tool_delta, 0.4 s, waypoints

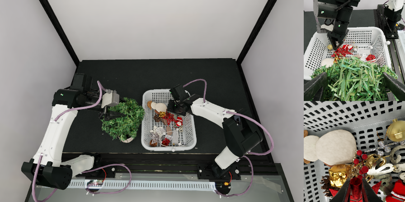R 77 861 489, -30 88 37, 92 37 -13, 13. L -143 636 371, 87 48 8, 4 9 -100, 62. Camera 941, -3 84 54, 100 4 0

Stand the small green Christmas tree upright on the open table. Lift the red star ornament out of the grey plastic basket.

R513488482505509494487 L513501495500503504489
